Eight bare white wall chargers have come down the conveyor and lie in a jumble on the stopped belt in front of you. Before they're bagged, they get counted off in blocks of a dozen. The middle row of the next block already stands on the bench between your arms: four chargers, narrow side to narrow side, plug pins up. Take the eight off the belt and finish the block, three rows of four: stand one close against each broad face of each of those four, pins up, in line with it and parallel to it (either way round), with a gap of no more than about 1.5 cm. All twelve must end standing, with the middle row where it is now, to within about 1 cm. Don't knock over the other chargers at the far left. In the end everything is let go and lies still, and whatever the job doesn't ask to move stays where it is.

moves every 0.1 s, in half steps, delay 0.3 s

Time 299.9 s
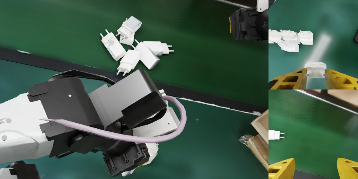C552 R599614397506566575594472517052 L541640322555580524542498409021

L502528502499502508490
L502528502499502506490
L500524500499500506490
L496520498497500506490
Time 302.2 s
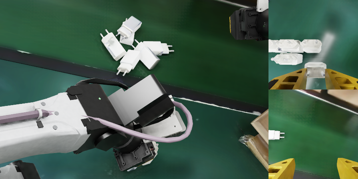C552 R599614397506566575594472517052 L547651329552581525541502409021

L509508509
L507512505
L504508504
hold
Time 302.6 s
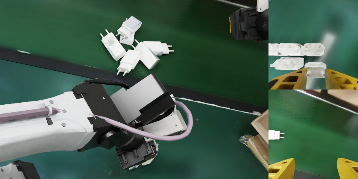C552 R599614397506566575594472517052 L549653331553581525540502409021

hold
hold
hold
hold
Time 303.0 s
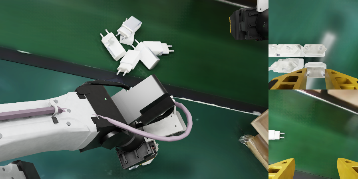C552 R599614397506566575594472517052 L549654331552582524540502408021

hold
hold
hold
hold
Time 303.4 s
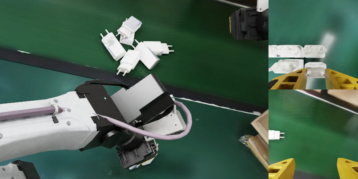C552 R599614397506566575594472517052 L549654332553581524540501408021

L500502500
L502506500
L500506500500500500519
L498506498500500500519
L498504498500500500515
